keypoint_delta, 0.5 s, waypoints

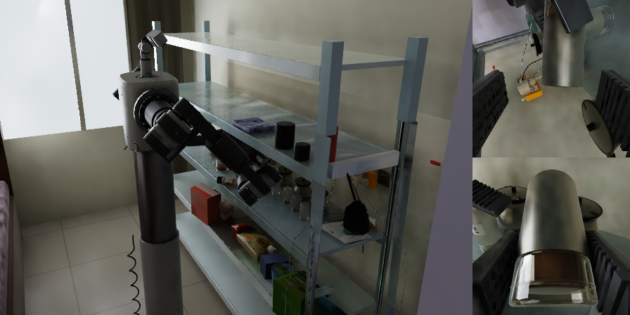R 156 804 1955, 46 18 87, 88 -1 -47, 39. L 138 763 2019, 68 35 -65, -6 90 42, 58. Camera 904, 0 34 94, 100 0 0

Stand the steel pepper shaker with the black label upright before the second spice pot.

R498501497514488496492489507 L505493501504504507496499494
